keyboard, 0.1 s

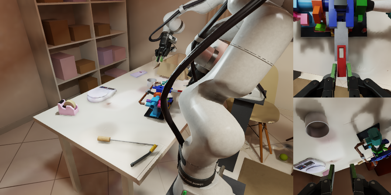R 96 430 1386, -29 78 -56, 68 -24 -69, 30. L 234 498 991, -38 90 20, 34 -7 94, 18. Camera 642, 0 48 88, 100 1 0

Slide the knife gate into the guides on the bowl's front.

R> x1 L> d1 x17
